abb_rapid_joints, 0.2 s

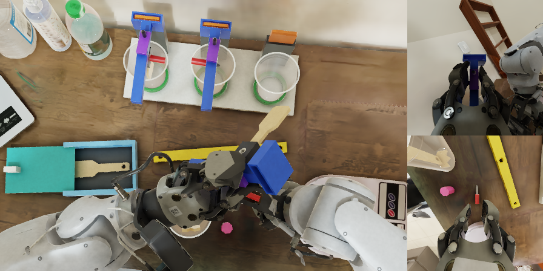R joints -63 -41 36 -118 -49 -18 65, 282 -98 52, 10 39 -92, 97 -26 0, 25. L joints 75 -50 -32 -119 99 17 24, 289 -46 349, 43 -80 42, -58 -60 -55, 19. Camera 227 -1 1007, 16 2 -99, 14 -99 0
T_ROB_R: MoveAbsJ [-62.7,-41.1,35.9,-118.2,-48.7,-18.0,65.3], vmax, fine, tool0;
T_ROB_R: g_MoveTo 24.6;
T_ROB_L: MoveAbsJ [75.3,-50.1,-32.5,-119.4,99.2,17.5,24.1], vmax, fine, tool0;
T_ROB_L: g_MoveTo 19.4;

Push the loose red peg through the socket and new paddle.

T_ROB_R: MoveAbsJ [-62.7,-41.1,35.8,-118.0,-48.9,-18.1,65.1], vmax, fine, tool0;
T_ROB_R: g_MoveTo 23.7;
T_ROB_L: g_MoveTo 0.0;
